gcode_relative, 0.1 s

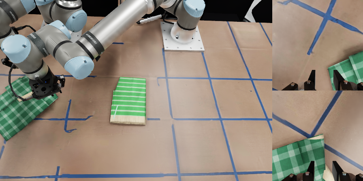R 328 -445 90, 0 0 -100, -52 85 0, 32. L 452 -293 80, -7 5 -100, 42 -91 -7, 32. Camera 860 6 810, -50 7 -86, 3 100 7

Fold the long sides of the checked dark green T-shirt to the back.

T1 G91 G1 X0.0 Y0.0 Z0.0 A0.0 B0.0 C0.0 S31.6
T2 G91 G1 X-4.6 Y-5.4 Z0.7 A-0.3 B-0.5 C1.8 S32.0
